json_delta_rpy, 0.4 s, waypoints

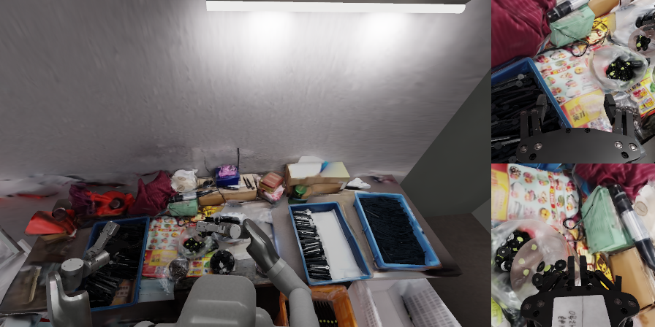R 506 176 158, 36 78 -50, 85 -6 52, 6. L 360 436 258, 78 -30 -56, -35 -93 0, 70. Camera -89 -31 1218, 70 1 -71, 5 -100 4

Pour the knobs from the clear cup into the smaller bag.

{"right": {"position": {"x": 19.0, "y": 33.6, "z": -6.3}, "rotation": {"roll": -1.0, "pitch": -5.5, "yaw": 1.8}, "grip": 0.00}}
